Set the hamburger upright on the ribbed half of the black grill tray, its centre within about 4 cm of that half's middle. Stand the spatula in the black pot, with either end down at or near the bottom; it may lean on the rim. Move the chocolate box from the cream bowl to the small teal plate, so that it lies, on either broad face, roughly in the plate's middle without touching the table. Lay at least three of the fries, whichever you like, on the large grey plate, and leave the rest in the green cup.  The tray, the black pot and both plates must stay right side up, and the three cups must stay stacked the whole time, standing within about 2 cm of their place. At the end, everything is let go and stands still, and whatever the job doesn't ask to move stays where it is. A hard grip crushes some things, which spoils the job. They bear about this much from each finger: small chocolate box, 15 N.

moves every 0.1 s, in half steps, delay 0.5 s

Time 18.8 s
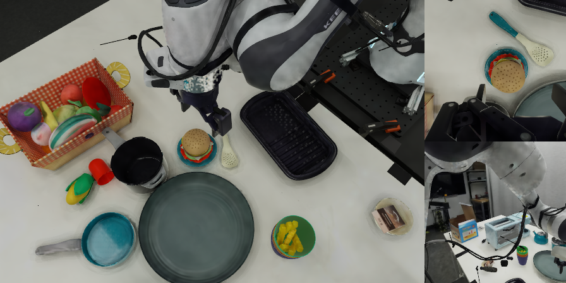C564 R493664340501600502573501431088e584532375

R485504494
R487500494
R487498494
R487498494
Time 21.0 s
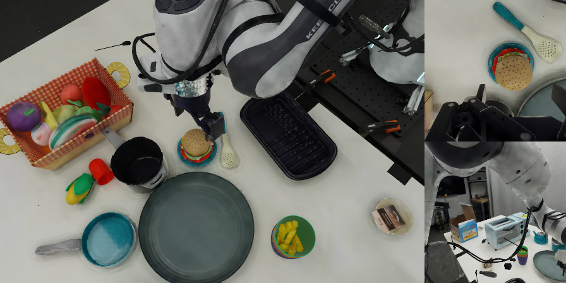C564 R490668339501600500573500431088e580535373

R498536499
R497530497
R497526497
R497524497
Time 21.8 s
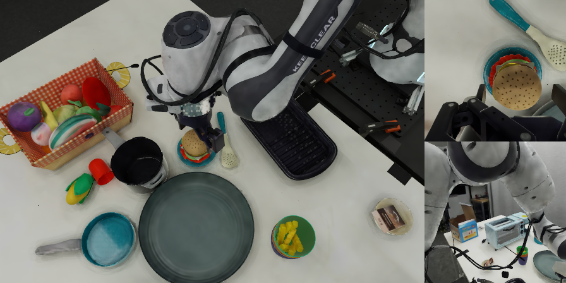C564 R491682338501600500572500431088e575541369

R499516498
R499512498
R498508499
R498504499
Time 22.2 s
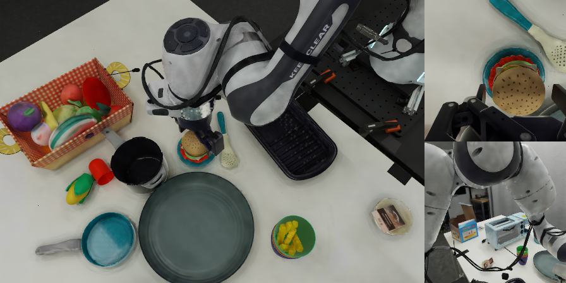C564 R491685338501600500572500431088e573543369

hold
hold
hold
R499502498500500500461
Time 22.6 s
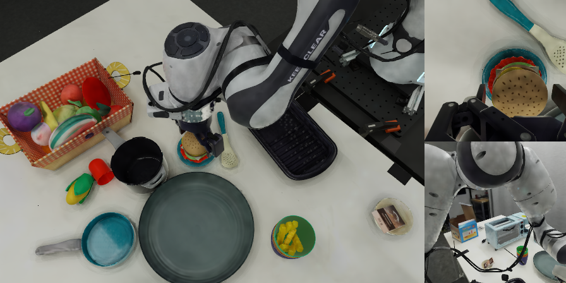C564 R491687338501600500572500431088e572543368

R498502499500500500462
R500502500500500500464
R500500500500500500474
R500502500500500500484
R504502501500500500486
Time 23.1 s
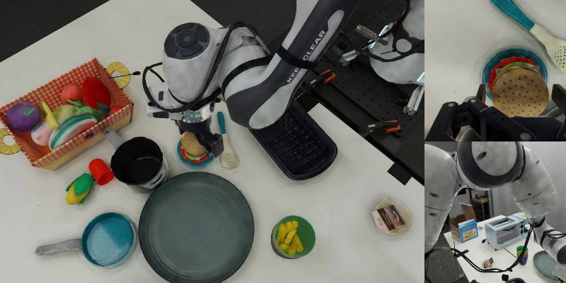C564 R490687338501600500573500431086e572544368

R504502501500500500486
R504502501500500500486
hold
hold
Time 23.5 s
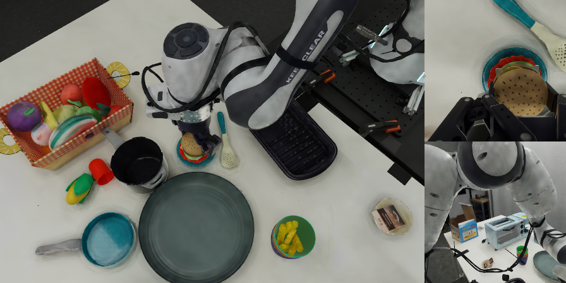C564 R490687338500600500573500431063e572543368

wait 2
R504494501
R504484501
R506462502
R510440503
R516422502
R526410505
R529420506
R531432508
R528452512
R524466513
R519476513
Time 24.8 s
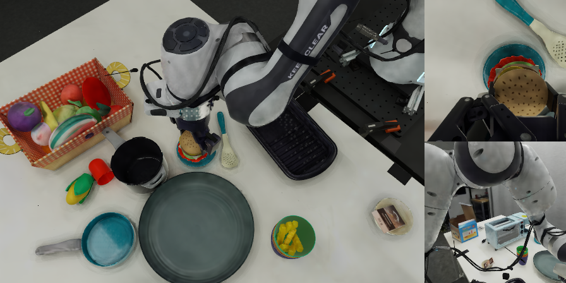C564 R489682337499600499573500431063e574541369

R515478512505500497490
R513478512
R510478509
R506482508
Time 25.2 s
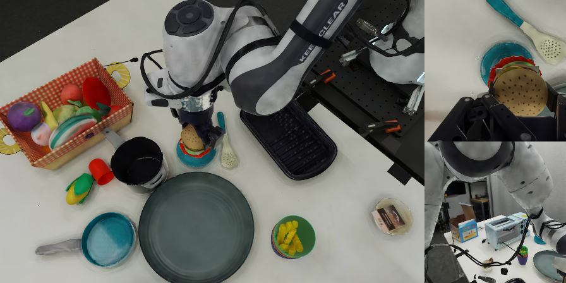C564 R491676337500600498573499431063e578538371

R505488505
R501496502
hold
R498506499
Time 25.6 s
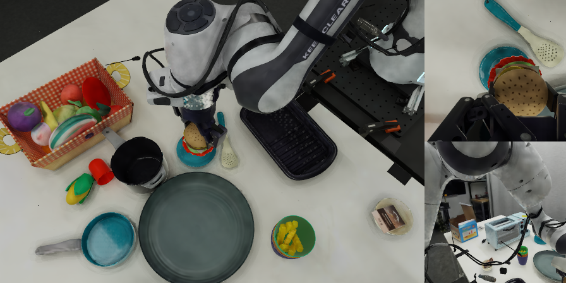C564 R493675338501600499573498432063e579537372

R498506499
R496504499
R496504499
R494504498
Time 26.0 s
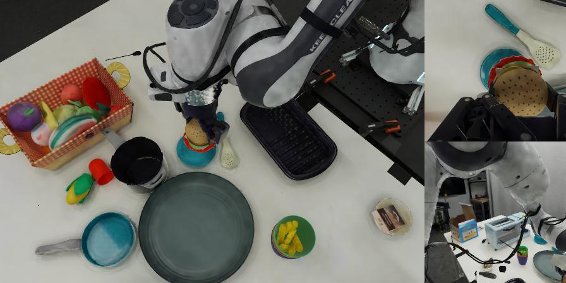C564 R494673338501600500573499431063e580535372

R494504498
R494504498
R494504498
R509504498
R521502497
R550502499
R577500500
R595494501
R607486504
R611480505
R610478507
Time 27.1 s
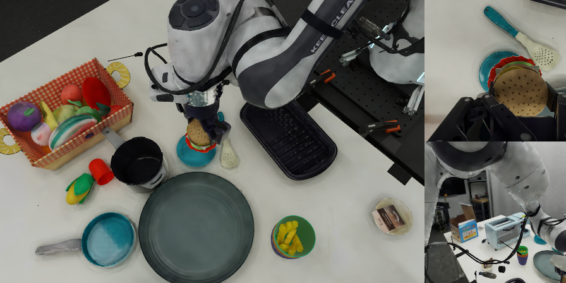C564 R496674338502600500573499431063e581535372

R610478507
R610480507
R611480505
R609482504
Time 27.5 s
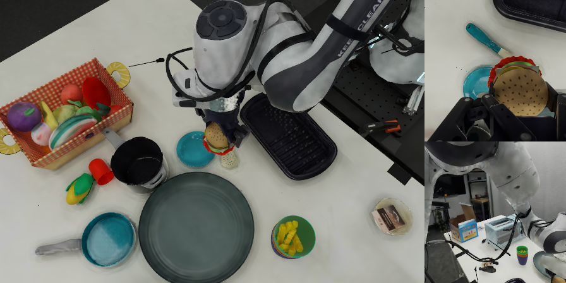C564 R508676338503600501573499431063e586532373

R609482504
R609480504
R607480504
R607480504497500505490
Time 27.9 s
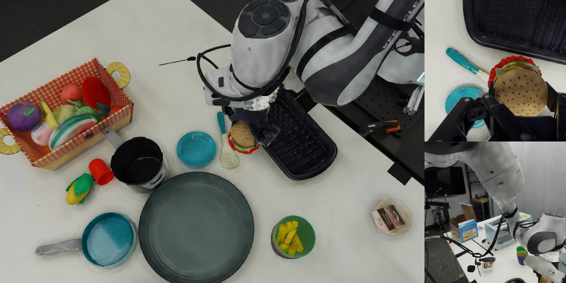C564 R523675338503600502573499431063e594527376

R602488505497500505490
R596496503497500505490
R569496504495500505490
R545514504495502503490
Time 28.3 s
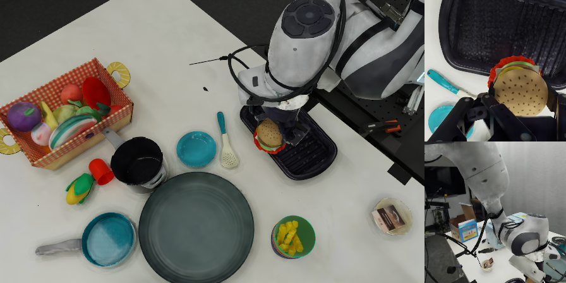C564 R538675339503600502573499431063e601523380

R524526502
R513534499
R509534496
R508536494
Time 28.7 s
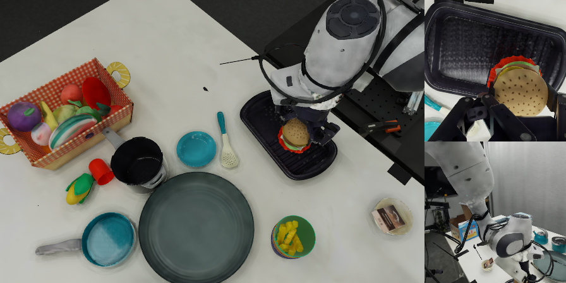C564 R552676339502600502573500432063e606521383

R505532491
R505528491
R503526490
R501518490
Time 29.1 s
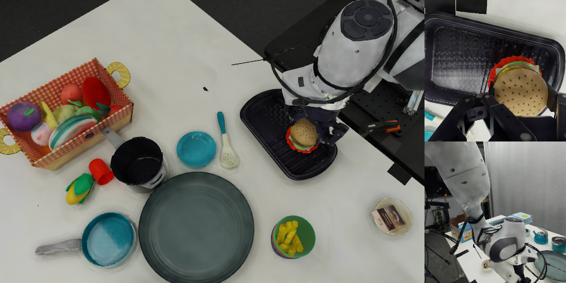C564 R554679340501600501573500432063e606522382

R499518489
R496518491
R496516491
R494512490
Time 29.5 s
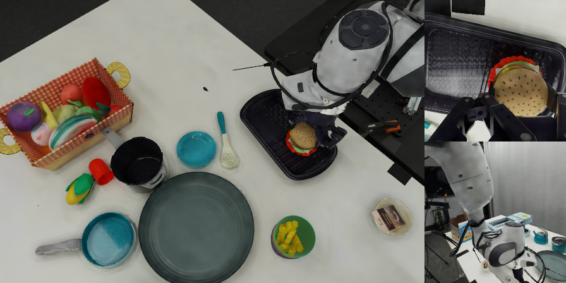C564 R555683341501600502573500431063e603523379

R494508490
R492504490
R492502490
R492502490
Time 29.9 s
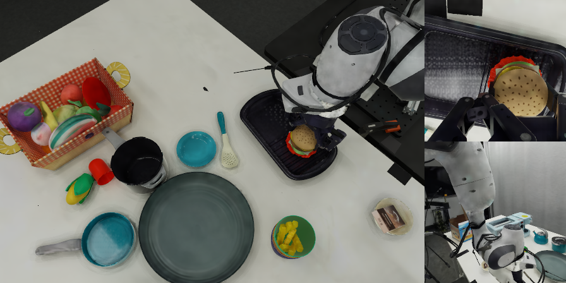C564 R556686341501600501572500431063e601524377

R494502492
R495502497
hold
hold
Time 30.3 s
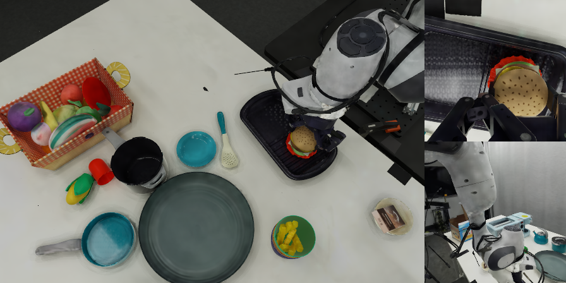C564 R556686340501600501572500431063e600525376

hold
hold
hold
hold
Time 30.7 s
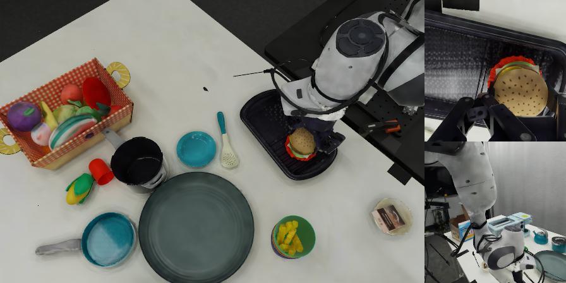C564 R555687339501600500572499431063e600525375

hold
hold
R502498501500500500525
R502498501500500500525
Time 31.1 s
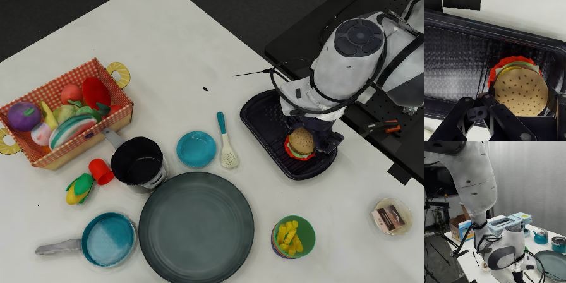C564 R555687339501600500572499431063e599525375

R502498501500500500525
R502498501500500500516
R502498501500500500506
hold
hold
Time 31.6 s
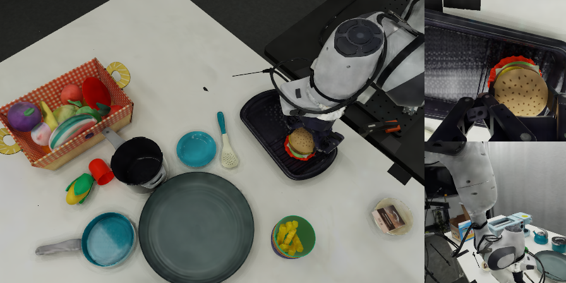C564 R555687339501600500572499431072e599525375

hold
hold
hold
hold
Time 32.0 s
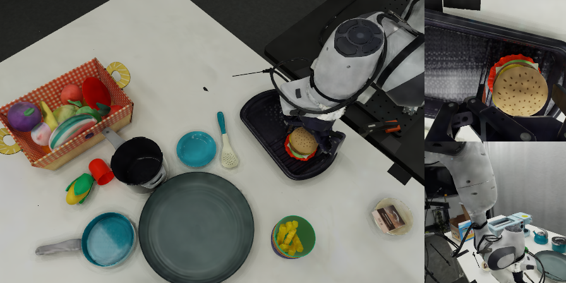C564 R555687339501600500572499431087e600525376

hold
R502486501
R502474501
R502448501
R505424503
R514412495502502501485
R523408490501506502485
R543432472498512506487
R559456458498516506500
R571480445498520508500
R574492441498520506500
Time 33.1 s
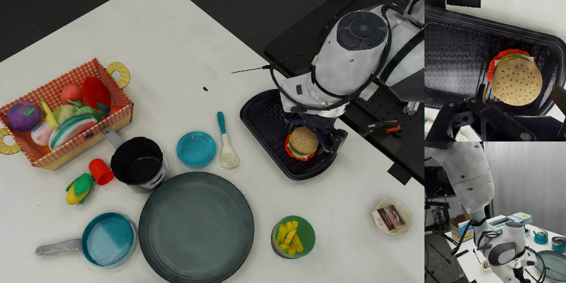C564 R554679338501600499573499431085e605522381

R569496438498522508500
R563498436495522509500
R561498434495522509500
R561498434495522509500
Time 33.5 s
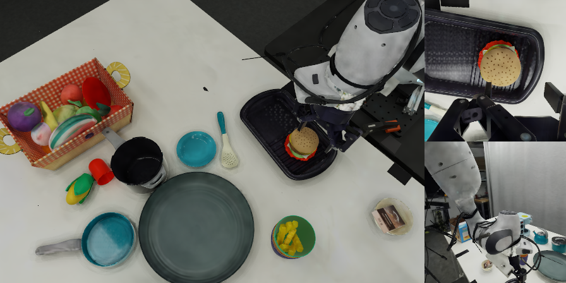C564 R559671331498600497568499426072e613520387

R562500432495522509500
R560500429495522509500
R558500424496524507500
R556502422494524507500
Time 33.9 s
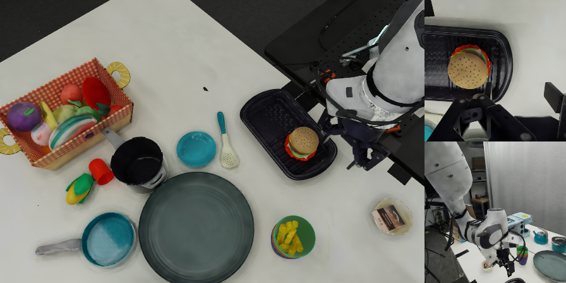C564 R569670321494600496560500420072e617519386

R552504423496522507500
R548508430497520505500
R538510442499518504500
R532510451499516502500
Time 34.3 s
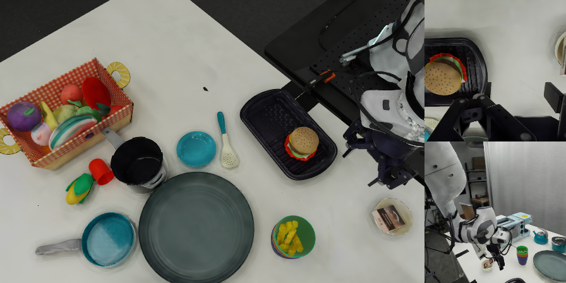C564 R578668312488599494551501414072e619519384

R526510457501512502500
R523510463501510502500
R521510468504508501500
R518510472504508501500
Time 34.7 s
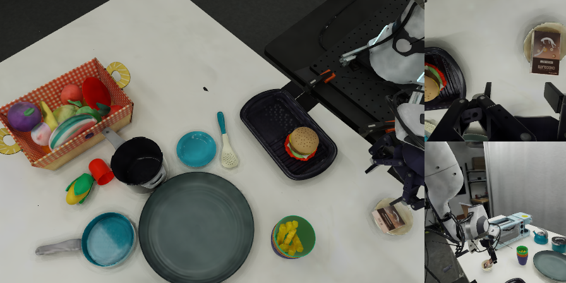C564 R586667302484598492542499409072e619520382

R514508477504506501500
R514508477503506503500
R514508479503506503500
R516510477503506503500
